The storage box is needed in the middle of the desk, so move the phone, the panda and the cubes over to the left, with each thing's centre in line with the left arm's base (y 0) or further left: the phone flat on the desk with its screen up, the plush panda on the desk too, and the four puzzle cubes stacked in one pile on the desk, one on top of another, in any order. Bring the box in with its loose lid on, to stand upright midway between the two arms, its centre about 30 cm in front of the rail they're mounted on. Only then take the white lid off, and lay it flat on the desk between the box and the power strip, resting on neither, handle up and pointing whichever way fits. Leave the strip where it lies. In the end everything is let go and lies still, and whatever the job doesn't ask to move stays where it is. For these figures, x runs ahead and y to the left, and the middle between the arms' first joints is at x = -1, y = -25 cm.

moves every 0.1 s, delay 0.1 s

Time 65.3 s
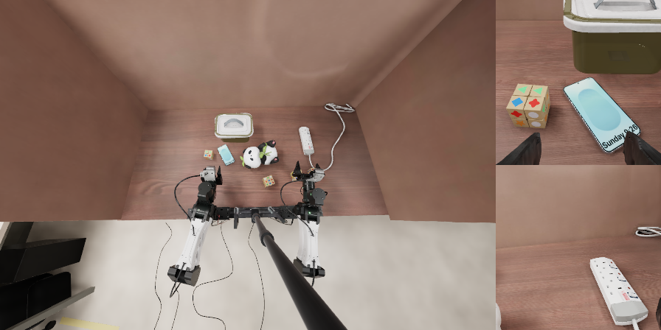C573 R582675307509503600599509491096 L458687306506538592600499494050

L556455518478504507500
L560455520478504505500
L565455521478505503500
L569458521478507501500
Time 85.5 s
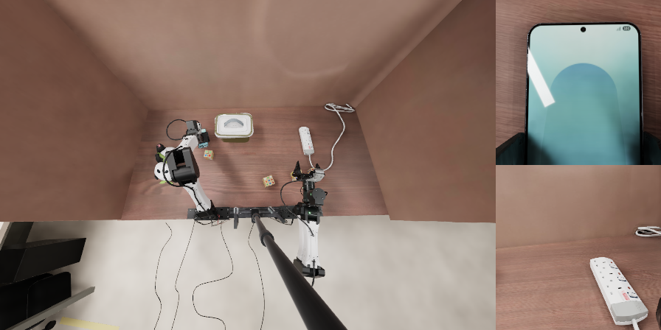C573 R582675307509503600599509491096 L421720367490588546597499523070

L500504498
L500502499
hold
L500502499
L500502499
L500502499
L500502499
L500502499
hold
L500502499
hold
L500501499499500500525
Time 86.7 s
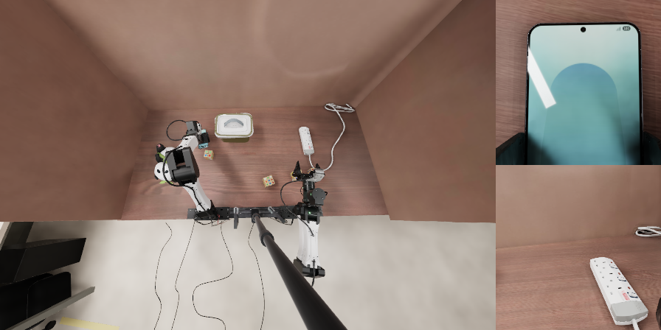C573 R582675307509503600599509491096 L422721367491588546597499522070

L500501499499500500525
L500501499500500500517
hold
hold
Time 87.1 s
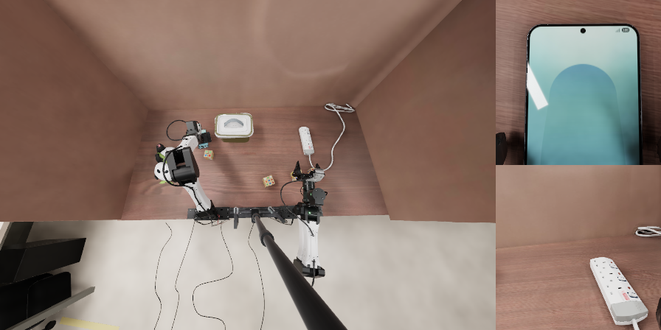C573 R582675307509503600599509491096 L421721367491588546597498522094

hold
R508503495494499500487 L499481502501499501500
R508503495494499500487 L499481502
R501494496499497499494 L499481504
R491485499503494498500 L499481506503499501500
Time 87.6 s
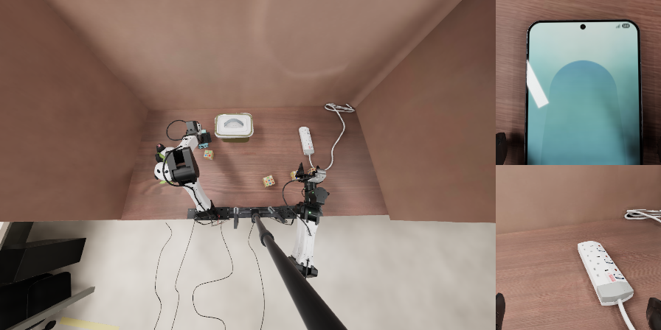C573 R586679306512511599599510487084 L422721367491589545598499522094

R493487499503496498500 L498481506503499501500
R496488499503497498500 L498481506503499501500
R497488499503498498500 L499481506503499501500
R498490499 L498482507504499501500
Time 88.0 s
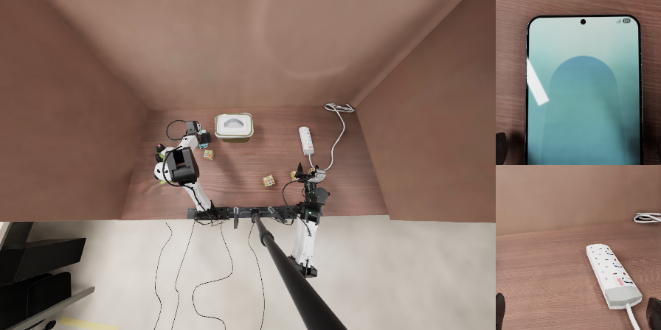C573 R584678306508510599599510491084 L422721366491590543598499522094

R499494499 L498482508504499501500
R500497500 L498482509505499501500
L498484508505499501500
L499488506504499501500
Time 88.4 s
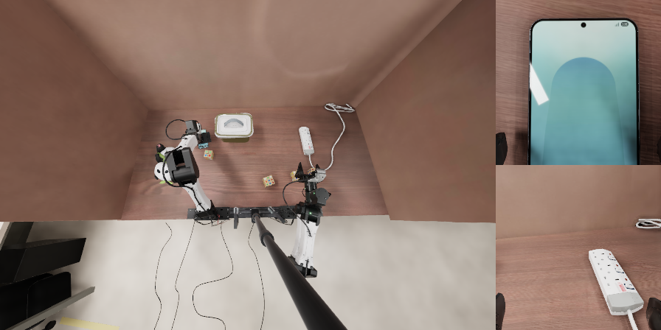C573 R583676306507509599599508492084 L422719366491589544597499522094

L499494504
L499499502
hold
hold
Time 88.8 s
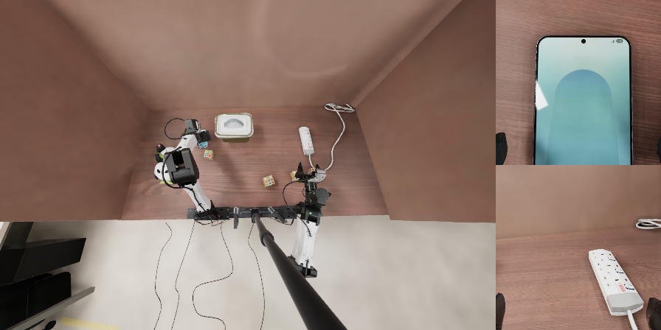C573 R583676306507508599599508492084 L421717367491588546597498523094

hold
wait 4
R505506499494501497500 L497482500501498501500
R510512499489502494500 L495463501503496502500
R516518497483503491500 L486450483503491502500
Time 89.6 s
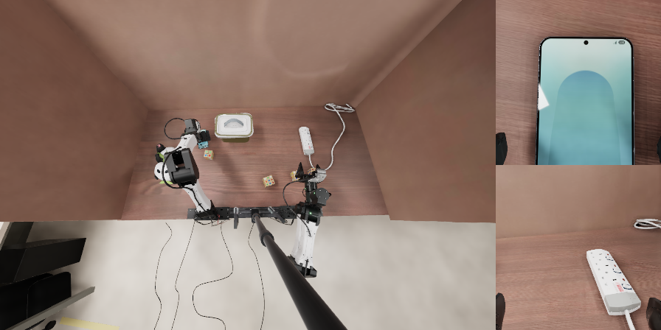C573 R585676306509510599599507490084 L421715367490588546597499524094

R517523496479501489500 L477443468503487502500
R519525494476499489500 L469445454503485502487
R519526492474497489500 L462455444502483502487
R518526489473494491500 L461465440500483501493
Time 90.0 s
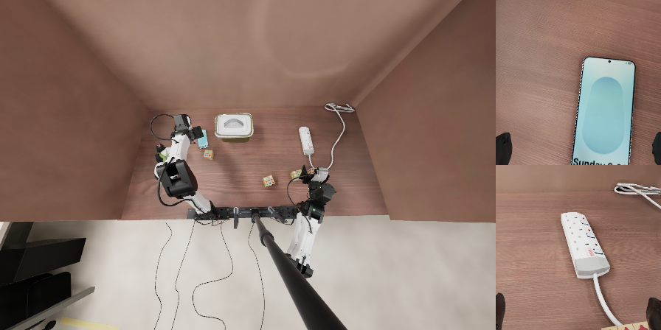C573 R593684304517534593598496483084 L413692360481584551593500535085

R518524487473491493500 L463469439499484501500
R517521485476489496500 L462470440500485501500
R515518485479487499500 L462471439500486501500
R511514486484486502500 L462474438500486501500
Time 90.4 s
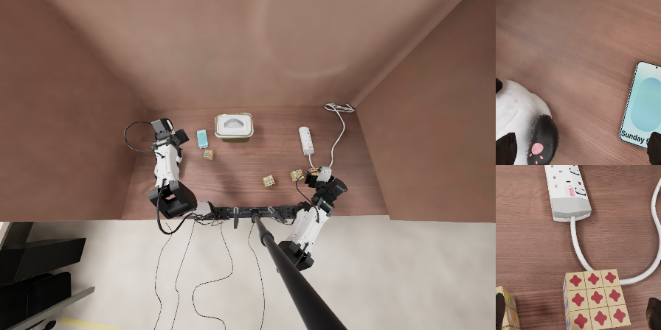C573 R601694298517561577598489486084 L399675341469580551585500553082

R510511487488486504500 L463476438499487500500
R508507489493486505500 L464478440499488500500
R507504491496487506500 L465477445500490500500
R505501494500489506500 L472477459501494500500
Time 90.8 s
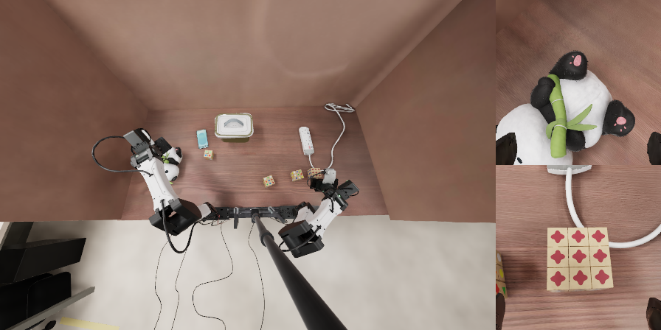C573 R607699292507575566600495495084 L384663320457578545572500569082

R504499496502490505500 L480477471502497501500
R500497499503492503500 L492488487
R497496502504494501500 L500498497500504499500
R495496504504496501500 L503504502499505498500
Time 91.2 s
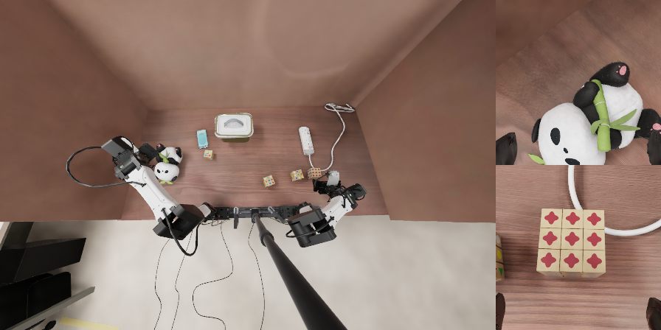C573 R609700289499577564600500501084 L376655310451576543566500575082

R495497503503497502500 L503505502498504497500
R496498502502498503500 L503505502498504498500
R496498502502498503500 L502505503499503498500
R497498502 L501506502499503498500
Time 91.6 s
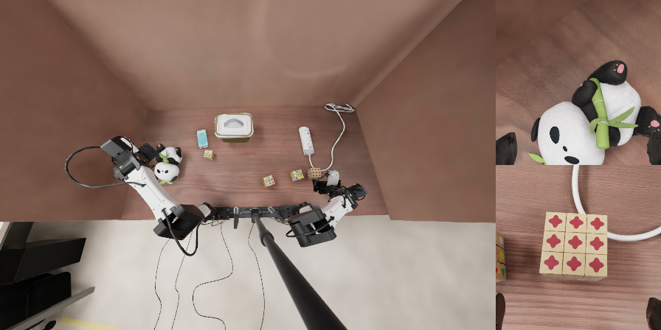C573 R609700290498576565600500503084 L377655310452576544567499574082

R498499501 L501506502
L500505501
L500505501
L499504501
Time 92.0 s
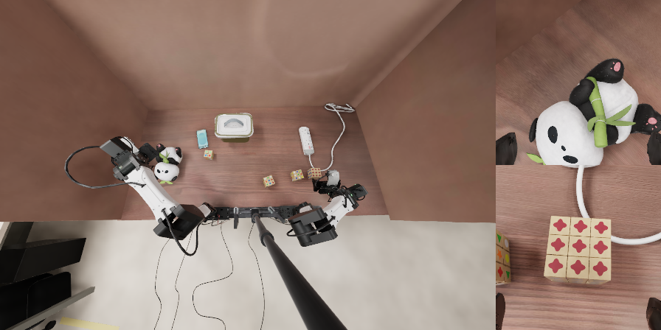C573 R608699290496575566600502505084 L377655310454577545569499573082

L499503501
hold
hold
hold
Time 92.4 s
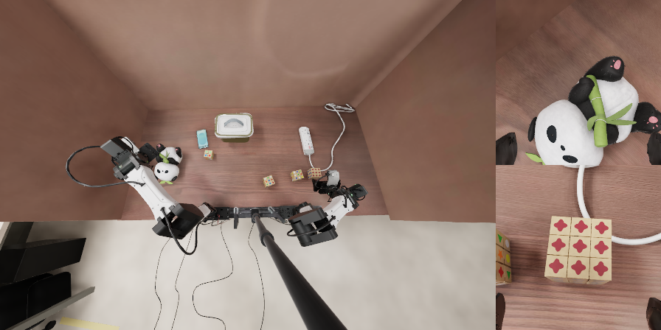C573 R608699290496575566600502505084 L377656310455577544569499573082

hold
R498513505499502500489
R495527509498504501489
R491541515497505504494
R485552516494506508500
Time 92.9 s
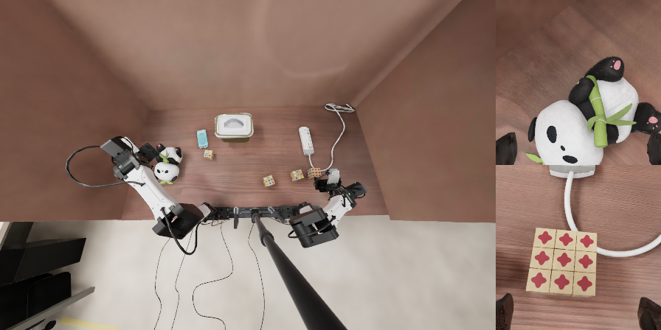C573 R611701294500572569600495505074 L377656310455577544569499573082

R487547515493507508500
R488542510493507509500
R500500500500500500500
R500500500500500500500
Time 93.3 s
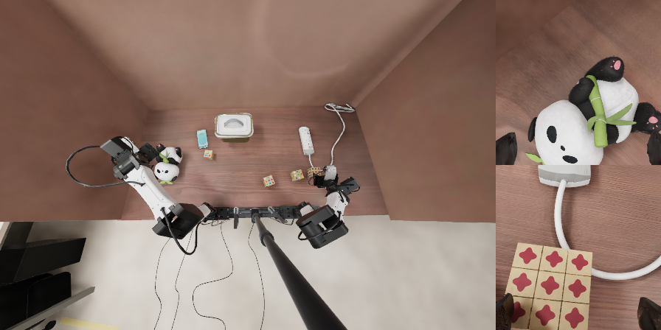C573 R612705301500570572600494506073 L377656310455577544569499573082

R506494492500500493500
R506497501502498492500
R499502496
R499502497
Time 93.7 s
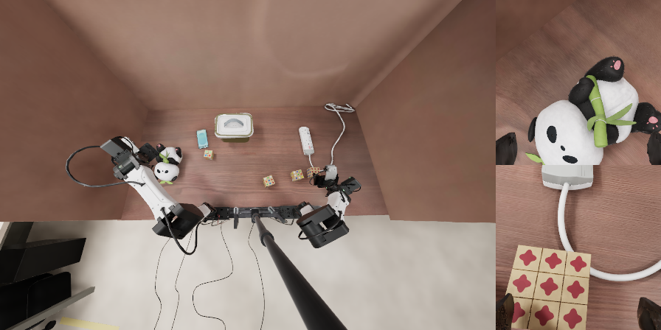C573 R612704300501570572600493506073 L377656310455577544569499573082

R499503497
R499502497
R499503497
R498503498
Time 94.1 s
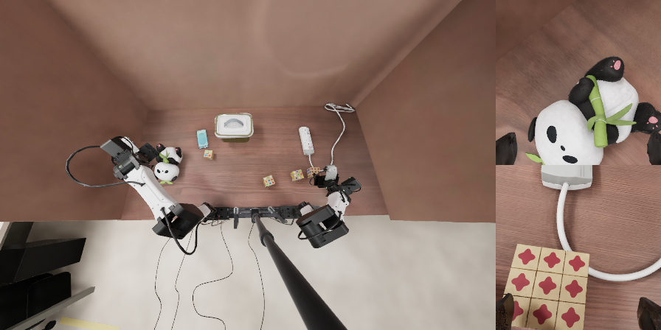C573 R612703300501569572599491507073 L377656310455577544569499573082

R498504498
R498505497
R498505498
R498504498
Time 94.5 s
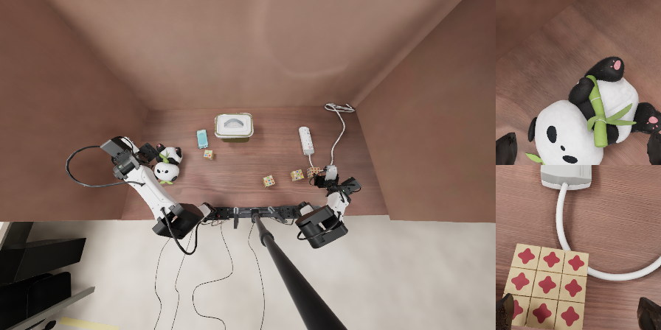C573 R612703300502570572599491506073 L377656310455577544569499573082

R499502499
hold
hold
hold
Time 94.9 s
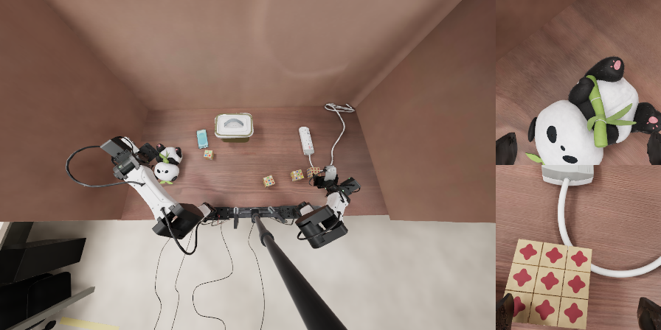C573 R612704300502570571599491506073 L377656310455577544569499573082

R494501501498503503514
R489502501495505506514
R485502501493508509507
R485503501493509511500
